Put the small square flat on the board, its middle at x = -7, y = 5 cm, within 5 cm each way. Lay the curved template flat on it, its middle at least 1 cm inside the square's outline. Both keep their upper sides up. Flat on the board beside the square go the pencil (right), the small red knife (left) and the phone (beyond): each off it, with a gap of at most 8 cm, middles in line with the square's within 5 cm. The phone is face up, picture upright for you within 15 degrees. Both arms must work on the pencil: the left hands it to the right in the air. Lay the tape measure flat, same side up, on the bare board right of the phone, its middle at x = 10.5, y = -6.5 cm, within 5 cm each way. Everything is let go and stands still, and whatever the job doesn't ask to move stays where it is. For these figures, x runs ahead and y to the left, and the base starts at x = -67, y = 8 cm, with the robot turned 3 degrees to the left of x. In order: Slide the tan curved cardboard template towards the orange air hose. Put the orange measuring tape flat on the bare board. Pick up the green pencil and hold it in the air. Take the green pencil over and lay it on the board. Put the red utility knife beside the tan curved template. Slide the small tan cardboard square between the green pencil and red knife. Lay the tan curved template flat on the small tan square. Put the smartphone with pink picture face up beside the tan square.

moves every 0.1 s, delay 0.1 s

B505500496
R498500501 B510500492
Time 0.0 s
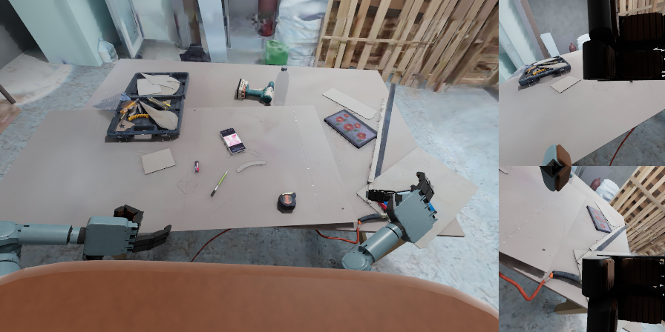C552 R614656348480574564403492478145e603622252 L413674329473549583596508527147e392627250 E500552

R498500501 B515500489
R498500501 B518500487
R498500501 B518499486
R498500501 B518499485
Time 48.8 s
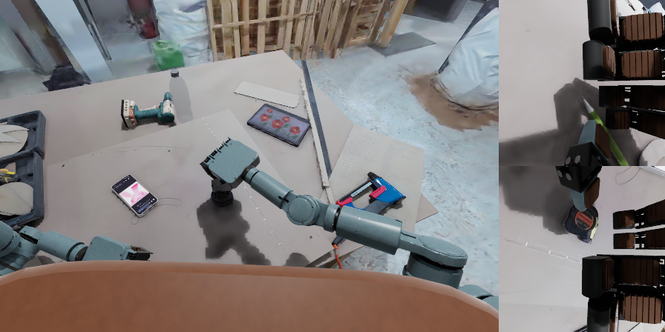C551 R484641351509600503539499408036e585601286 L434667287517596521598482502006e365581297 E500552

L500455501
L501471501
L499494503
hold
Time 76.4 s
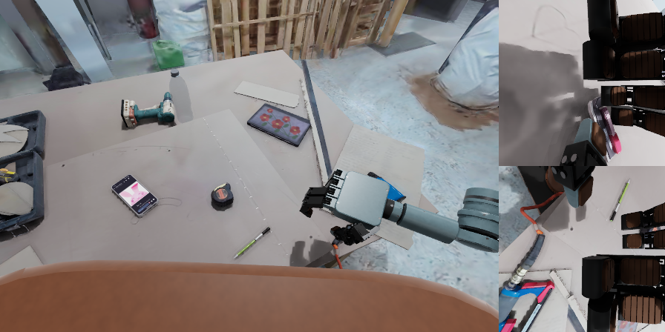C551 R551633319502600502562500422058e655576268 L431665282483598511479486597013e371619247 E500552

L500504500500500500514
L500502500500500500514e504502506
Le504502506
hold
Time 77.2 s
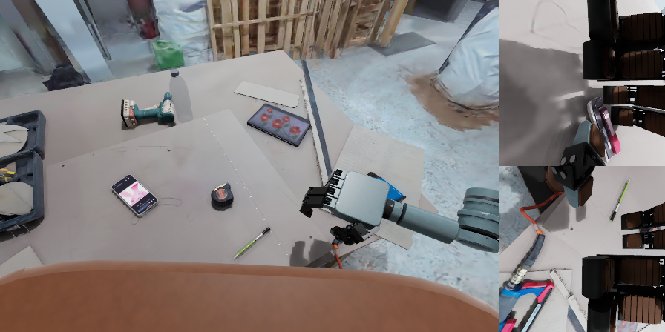C551 R551633319502600502562500422058e655576268 L431665282483598511479486597025e371619249 E500552

L492478501500500500539
L484471501500500500535
L481470501500500499540
L480470501500500499536
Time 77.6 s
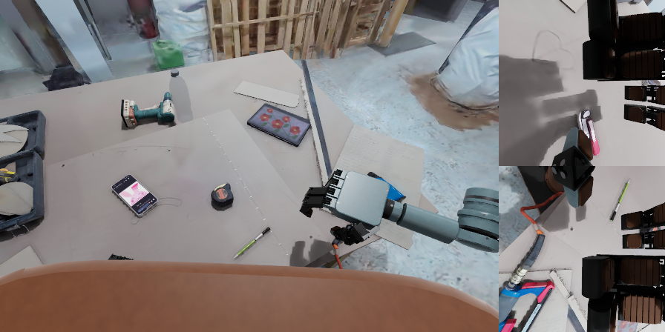C551 R551633319502600502562500422058e655576268 L426653282484598511479486597078e366616250 E500552

L489484501500500500519
L498498500500500500505
L500501500
hold
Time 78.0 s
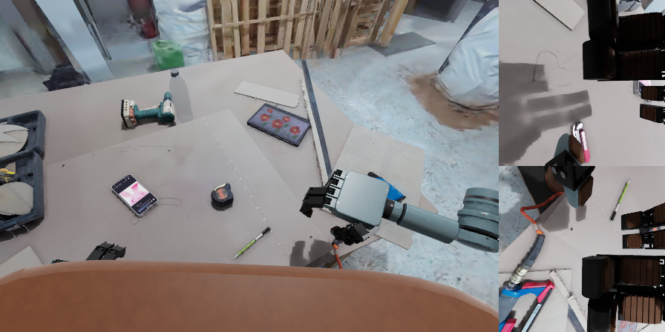C551 R551633319502600502562500422058e655576268 L422649282484598511479486597097e361613252 E500552

hold
L498502500e498500500
L493504500499501500500e493496501
L486508499e487491502
L478511498499502500500e483487503
L471512498498503500500e478482505
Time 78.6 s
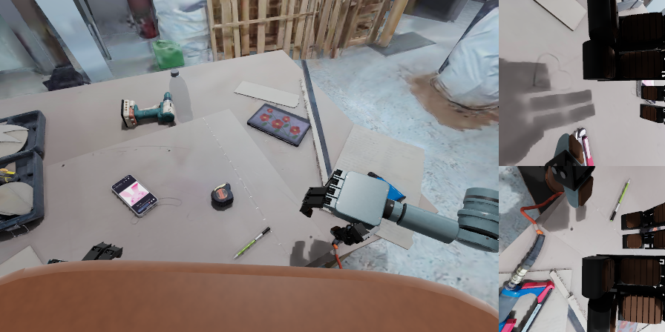C551 R551633319502600502562500422058e655576268 L419651282485598510480487597097e357610252 E500552

L465512499497502500500e475477505
L459511499497502500500e474473505
L454509499497503501500e474469507
L451507500497503501500e475466508
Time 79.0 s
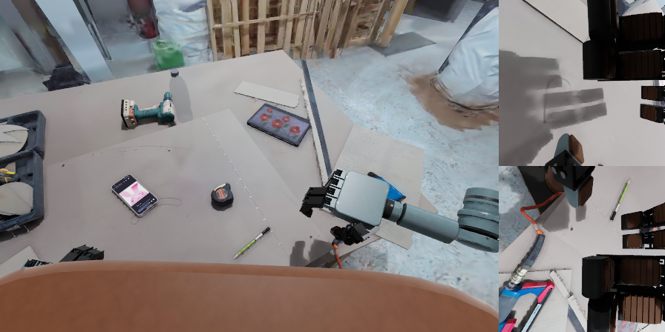C551 R551633319502600502562500422058e655576268 L401656282487599506484492598097e346598255 E500552

L450503502497502501500e477465508
L449498502496502501500e480463509
L450495503496502501500e483463510
L454492505497501501500e486465509
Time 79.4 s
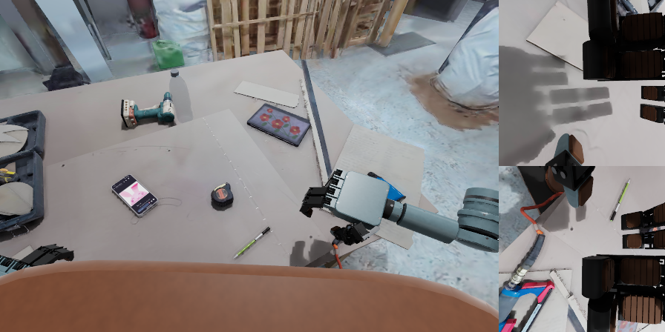C551 R551633319502600502562500422058e655576268 L382656283488599501487498599097e338584258 E500552

L458489505497501501500e490468508
L463489504497501502500e492471508
L470489505e495477506
L478491504499501501500e497483505
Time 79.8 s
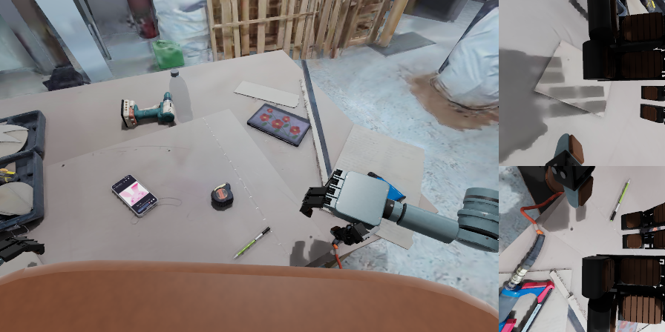C551 R551633319502600502562500422058e655576268 L364651285488599497488502599097e333570262 E500552

L488496502e499490503
L495499501e500498501
hold
hold
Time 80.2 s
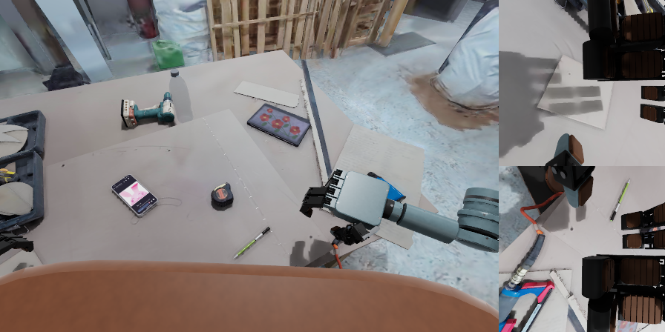C551 R551633319502600502562500422058e655576268 L361649286487599496489503599097e333566263 E500552

hold
hold
L497502500e500501500
L487506498499499499500e500503500
L475510496497499500500e501504500
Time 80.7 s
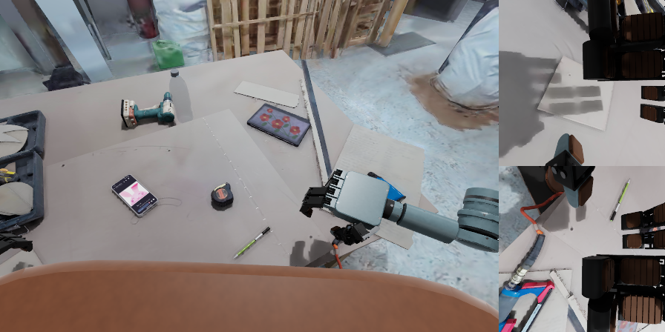C551 R551633319502600502562500422058e655576268 L358650286488599495489504599097e333567263 E500552

L467511497497499501500e501504500
L462509500e501506499
L460506502500499501500e501507499
L463502505e501505499
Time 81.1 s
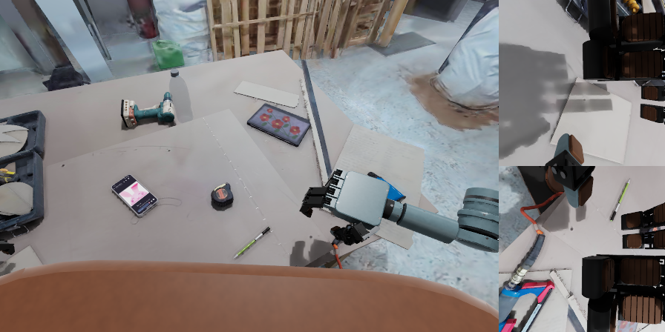C551 R551633319502600502562500422058e655576268 L342654285488599491486507599097e333568263 E500552

L471499506501499501500e500504500
L483499505e500503499
L494501502e500502500
L499501500
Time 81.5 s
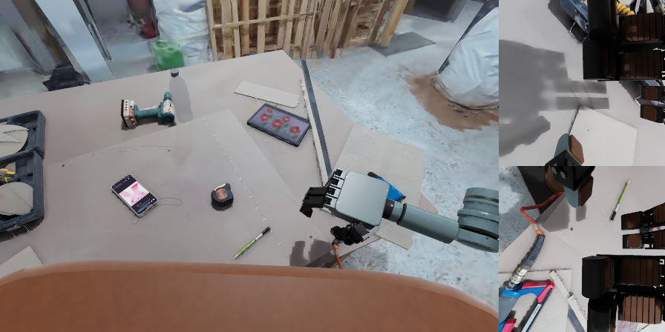C551 R551633319502600502562500422058e655576268 L334653287487599492485506599097e333569263 E500552

hold
hold
hold
L500504498
L500508497
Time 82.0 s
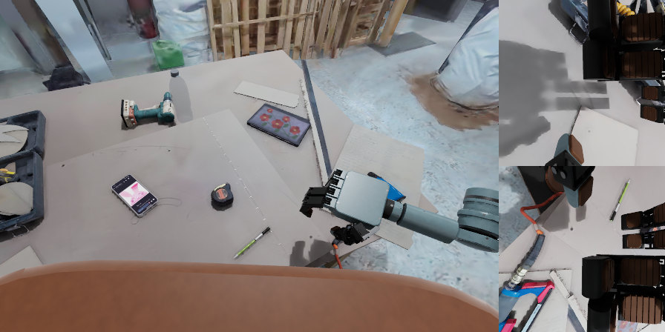C551 R551633319502600502562500422058e655576268 L334654288487599493485506599097e334570263 E500552

L500509497
L500508498
L500507498500499500500
L500506498
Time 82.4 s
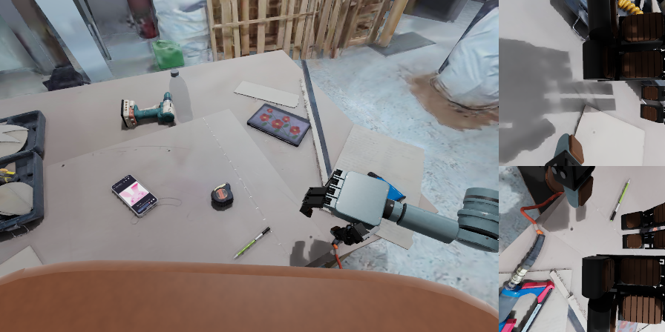C551 R551633319502600502562500422058e655576268 L334657286487599492485506599097e334573262 E500552

L501506498e504511501
L501506498e505511502
L501505500
L500504499
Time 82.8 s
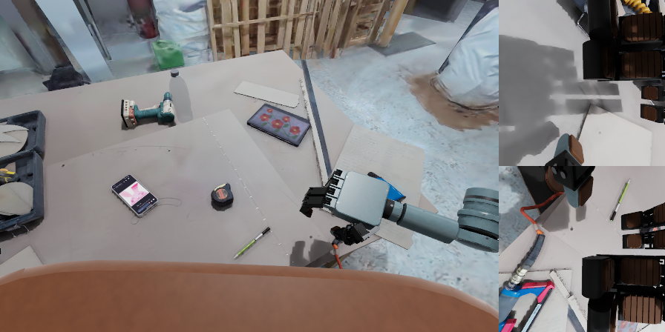C551 R551633319502600502562500422058e655576268 L334659286487599492484506599097e335576262 E500552

L500504499
L500504499
L500504499
L500504499
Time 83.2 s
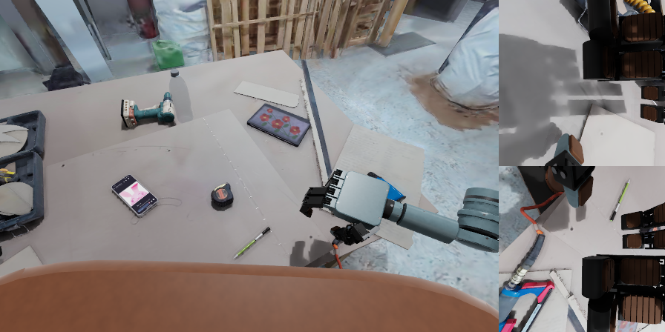C551 R551633319502600502562500422058e655576268 L334660285487599492485506599097e336578262 E500552

L500502499
L500502499
L500503500
L500504500
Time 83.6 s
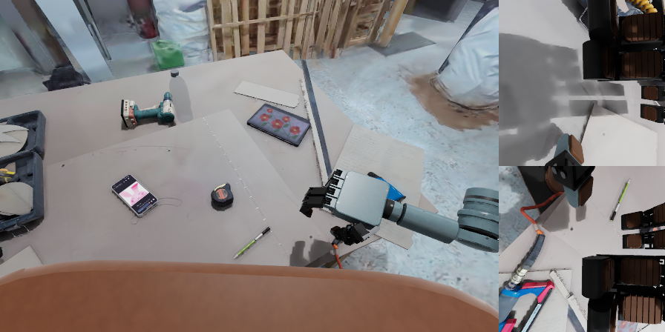C551 R551633319502600502562500422058e655576268 L334661285487599492485506599097e336579261 E500552

L500504499
L500503499
L500503500
L500503500
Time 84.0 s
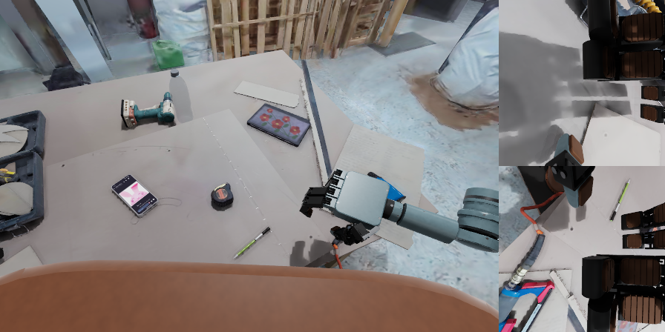C551 R551633319502600502562500422058e655576268 L334662285487599492485505599097e336580261 E500552

L501503499
L500503499
L500503500
hold
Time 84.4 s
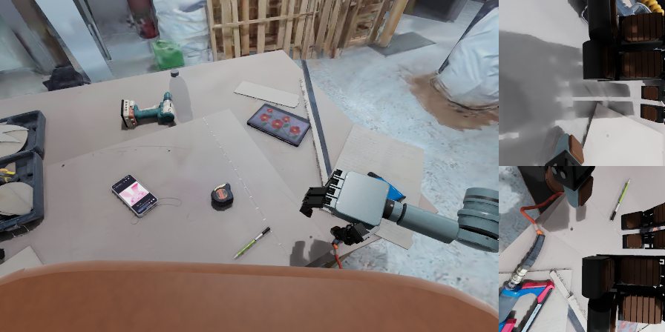C551 R551633319502600502562500422058e655576268 L334663285487599492485506599097e337581261 E500552

hold
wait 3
L500502500
L500503500
L500503500
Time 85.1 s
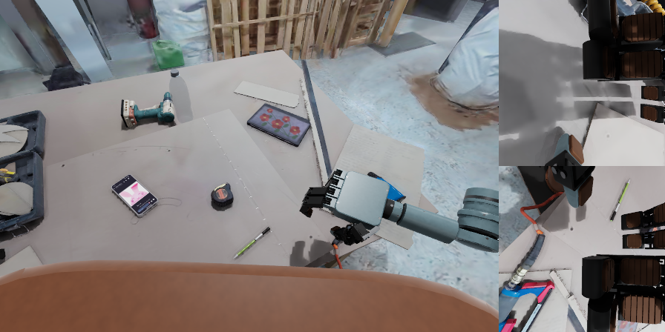C551 R551633319502600502562500422058e655576268 L334663285487599492485506599097e337581261 E500552

L500503500
L500502500
L500502500
L500503500
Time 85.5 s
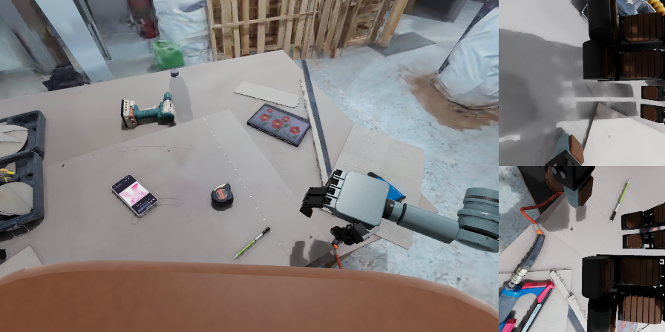C551 R551633319502600502562500422058e655576268 L334664285487599492485506599098e337582260 E500552

L501503500
L501503500
L500503500
L500503500
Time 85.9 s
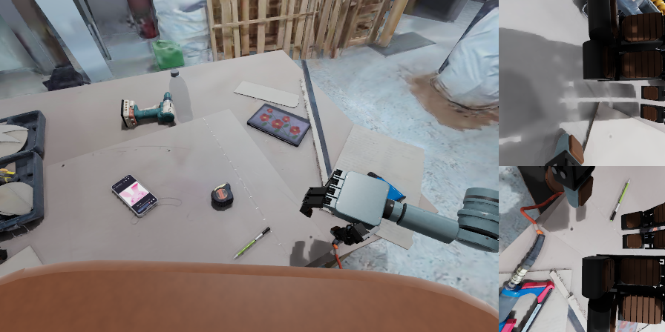C551 R551633319502600502562500422058e655576268 L334665285487599492485506599098e337582260 E500552

L500503500
L500500500
hold
hold
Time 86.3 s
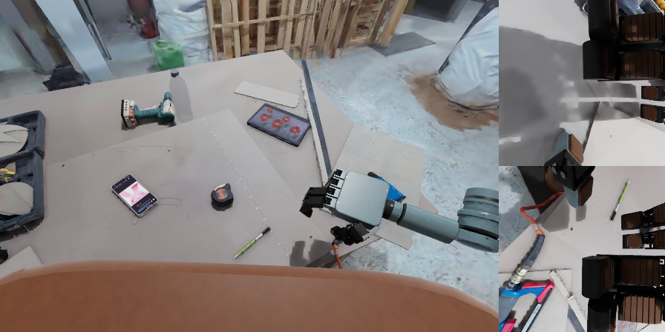C551 R551633319502600502562500422058e655576268 L334665285488599493485505599097e337582260 E500552

hold
hold
L505501501
L511501502
L513500504500501499500
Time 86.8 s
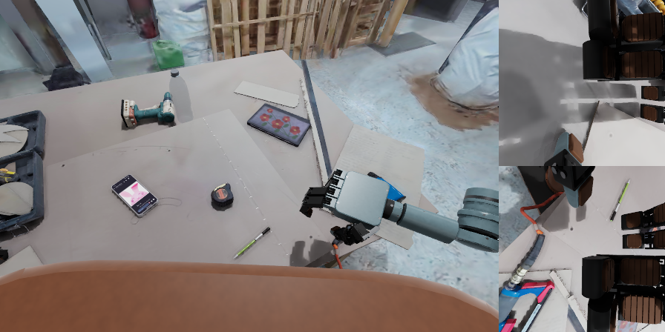C551 R551633319502600502562500422058e655576268 L336665285486599493485505599097e337582261 E500552

L513500504500502499500
L512501505500503500500
L508501504
L508500503501502499500
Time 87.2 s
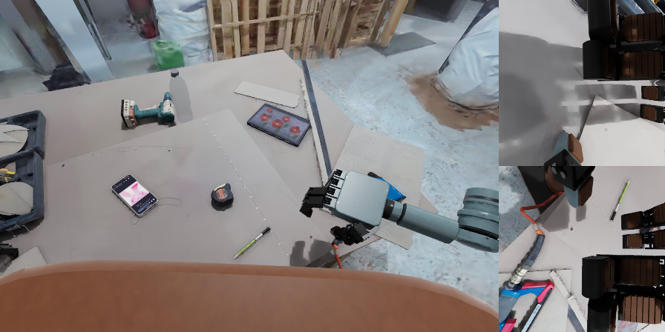C551 R551633319502600502562500422058e655576268 L341665287487599493488506599097e337580262 E500552

L511501504500503500500
L513501505500503500500
L509500504
L508502503500501500500
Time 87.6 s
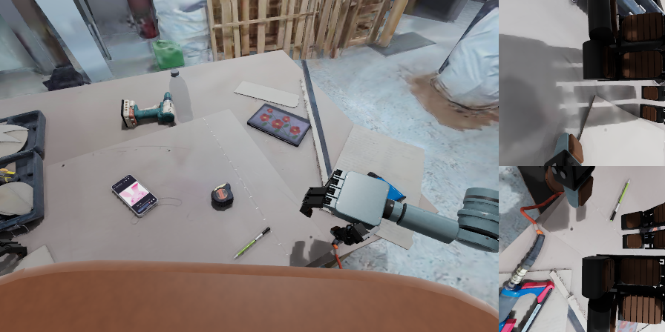C551 R551633319502600502562500422058e655576268 L346665288487599494492505600097e337579264 E500552

L511502504500502500500
L513500505500503500500
L509501503
L513503503499503499500
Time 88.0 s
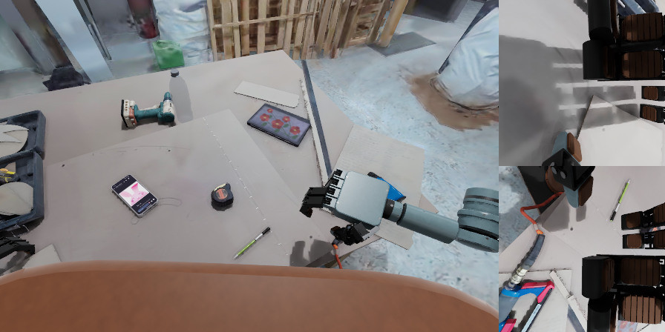C551 R551633319502600502562500422058e655576268 L349665289486599494495505600097e337578265 E500552

L514500506
L513500505500502500500
L508500503
L509501503500502499500
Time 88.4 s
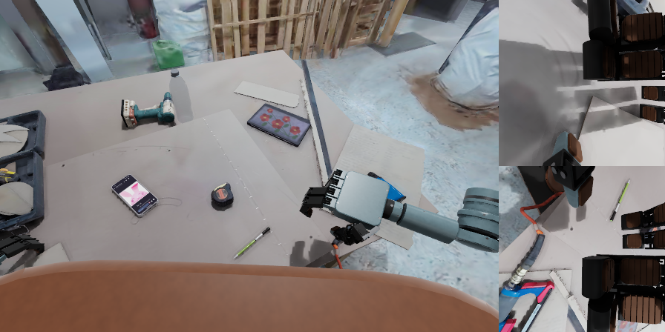C551 R551633319502600502562500422058e655576268 L355665291486599494498505600098e337576266 E500552

L512501504500503500500
L513501505500503500500
L509501503
L508500503500501500500
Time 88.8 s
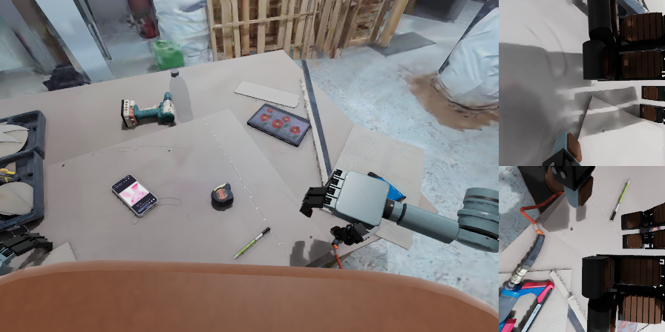C551 R551633319502600502562500422058e655576268 L359665293486599495502505600098e337575267 E500552

L512500504500502500500
L513501505500503499500
L508501504
L508500503
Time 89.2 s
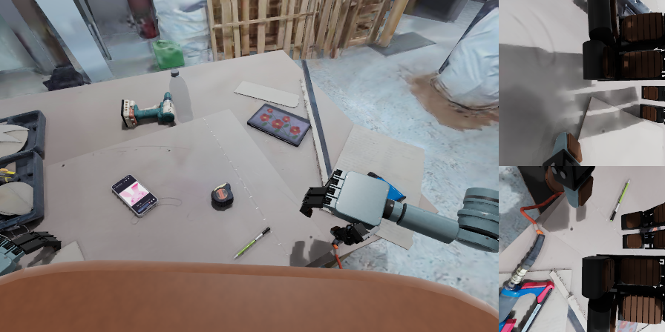C551 R551633319502600502562500422058e655576268 L364665294486599495505506600098e337574267 E500552

L512501504500502500500
L514501505
L509500504501501500500
L509500503500502500500
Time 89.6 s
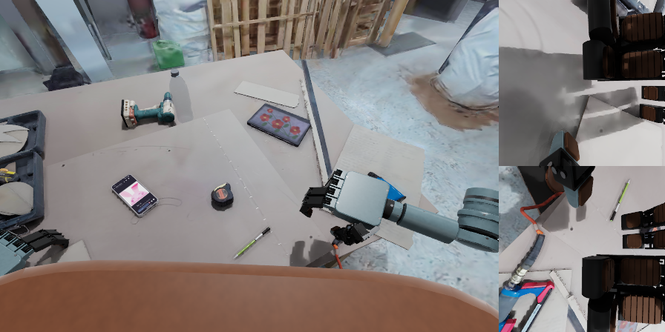C551 R551633319502600502562500422058e655576268 L369665295486599496507505600099e337574268 E500552

L512501504500503500500
L513501505
L508501503
L509500503500502499500
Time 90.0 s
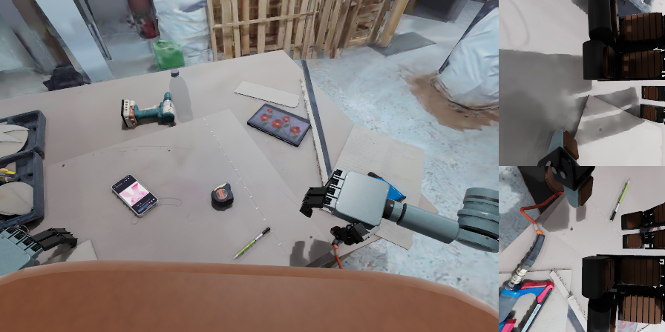C551 R551633319502600502562500422058e655576268 L373665297485599496510505599099e337574269 E500552

L512500504
L513501505500502500500
L509502503
L509501503500501500500
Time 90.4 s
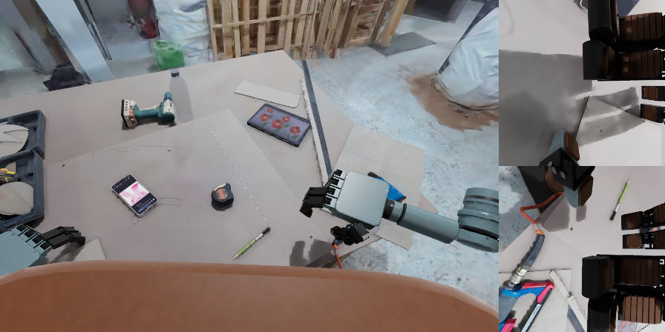C551 R551633319502600502562500422058e655576268 L378665298486599497513505599099e338574270 E500552

L512500504500502500500
L514500505
L510500503500501499500
L509500503500502500500
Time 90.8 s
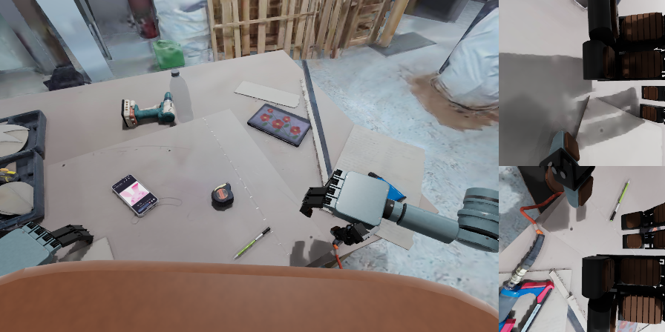C551 R551633319502600502562500422058e655576268 L382665299486599497515505599099e338574270 E500552

L512501504
L513501505500502500500
L509501503
L508500504
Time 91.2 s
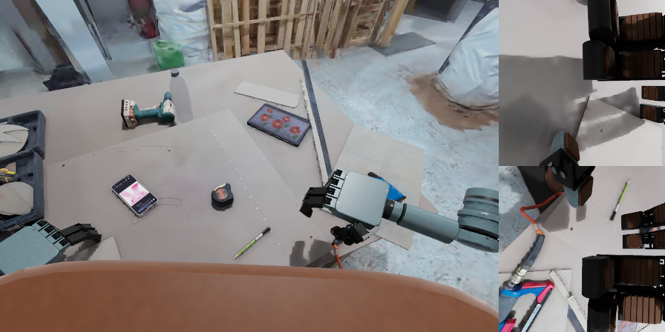C551 R551633319502600502562500422058e655576268 L387665301485599497518506598099e338574271 E500552

L512501504500501499500
L513501504500502499500
L509501503
L514503505500502500500
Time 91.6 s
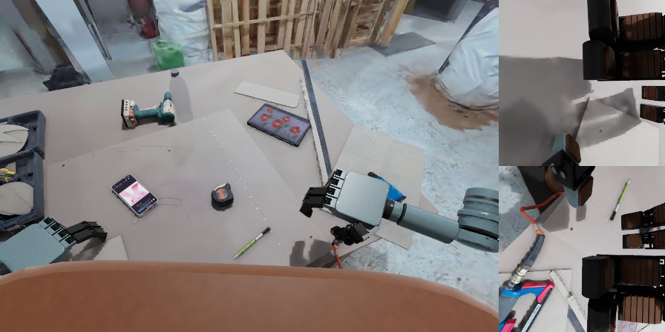C551 R551633319502600502562500422058e655576268 L391665302485599497519506598099e339574272 E500552

L514500505
L514500505500502500500
L510501503
L508500503
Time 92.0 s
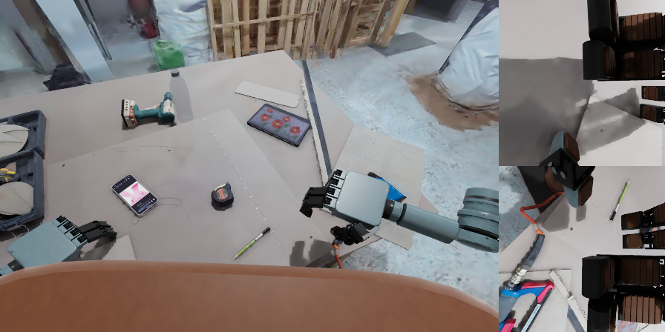C551 R551633319502600502562500422058e655576268 L397665303486599498522506597099e340575273 E500552

L512500504500501500500
L514501504
L509501503
L509500503500502500500
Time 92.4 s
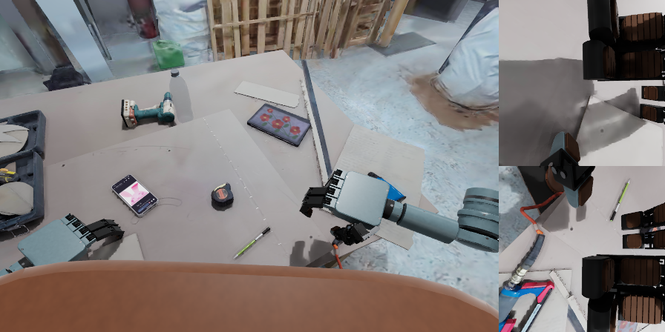C551 R551633319502600502562500422058e655576268 L401665304485599498523506597099e341576274 E500552

L512500504
L513500504
L509501503500501499500
L509501503
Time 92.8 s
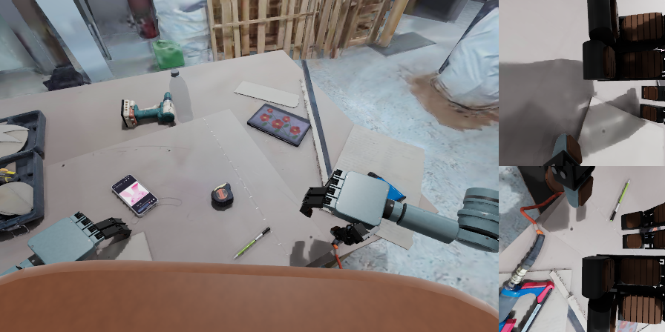C551 R551633319502600502562500422058e655576268 L406664306486599498525506597099e342577276 E500552

L512501503500501500500
L514501503
L509500503501501500500
L509500503
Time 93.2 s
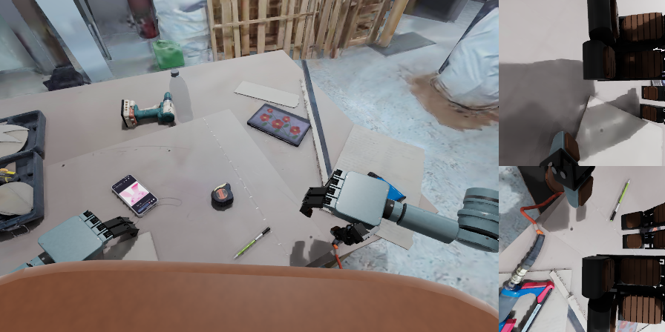C551 R551633319502600502562500422058e655576268 L411665307485599498526505596099e343579277 E500552

L512501503500501500500
L514501503
L509501502
L509500503500501499500
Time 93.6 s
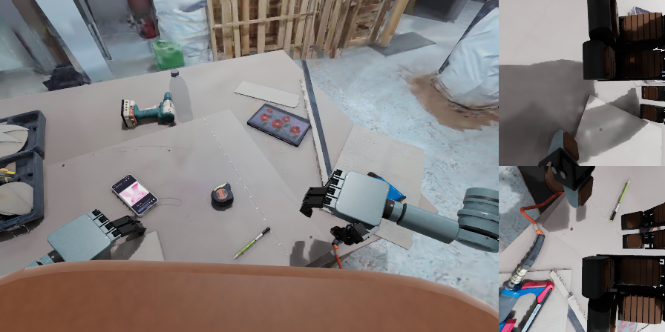C551 R551633319502600502562500422058e655576268 L415665308485599499528505596099e345580278 E500552

L512500503
L514500503500501500500
L510501502
L509501502
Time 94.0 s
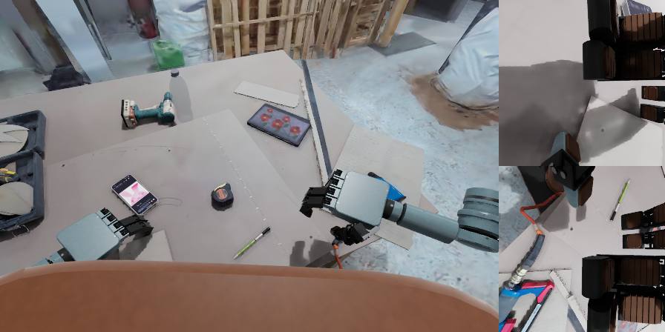C551 R551633319502600502562500422058e655576268 L420665309485599499529505596099e346582279 E500552

L512501502500501500500
L514500503
L509500502
L510501501500501500500
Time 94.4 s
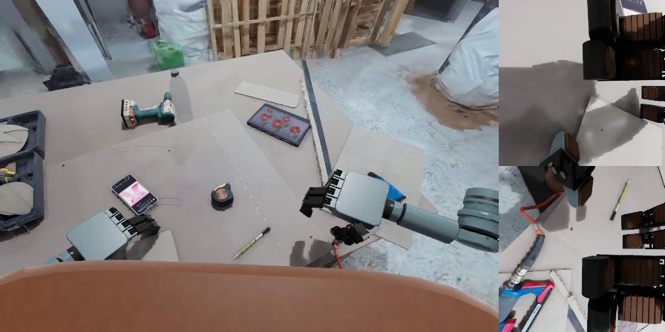C551 R551633319502600502562500422058e655576268 L425665309485599499530505595099e348584281 E500552

L513501501
L514500502500501499500
L509500501
L509501501
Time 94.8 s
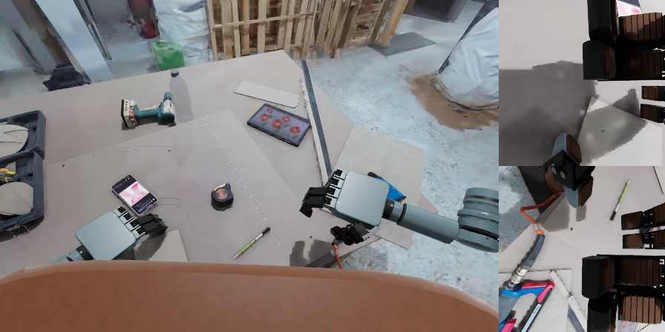C551 R551633319502600502562500422058e655576268 L430664310486599499532505595099e351586282 E500552

L513501501
L514501500500501500500
L509501500
L509500499
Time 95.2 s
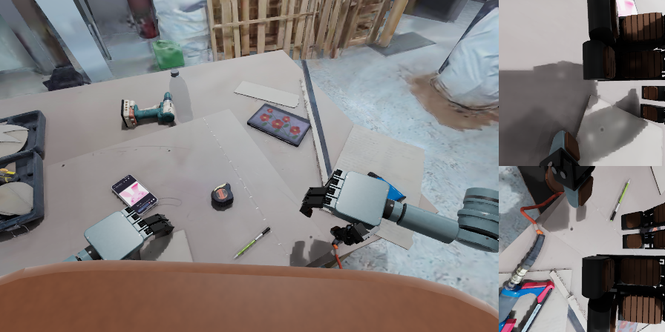C551 R551633319502600502562500422058e655576268 L434665310485599500532505595099e353588283 E500552

L513501498
L514501498500501500500
L509501499
L509501498
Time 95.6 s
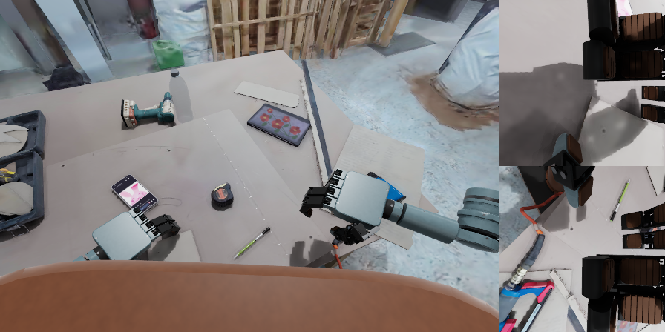C551 R551633319502600502562500422058e655576268 L439664309485599500533505594099e356590284 E500552

L512501497
L514501496
L509501497499501499500
L508501497
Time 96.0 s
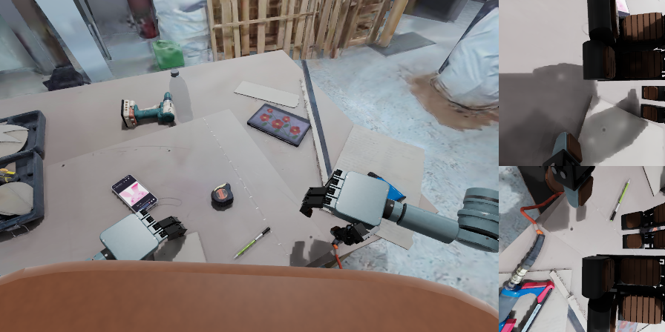C551 R551633319502600502562500422058e655576268 L444665307486599499534505594099e358593284 E500552

L511500496
L513500494
L509501496
L508501496
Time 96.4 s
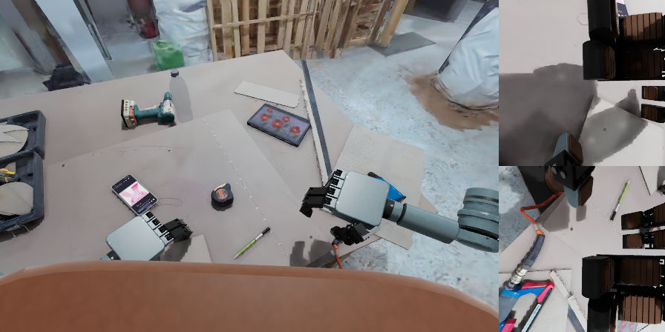C551 R551633319502600502562500422058e655576268 L448664306485599500534505594099e361596284 E500552

L511501494
L512501493
L508501495
L502491499
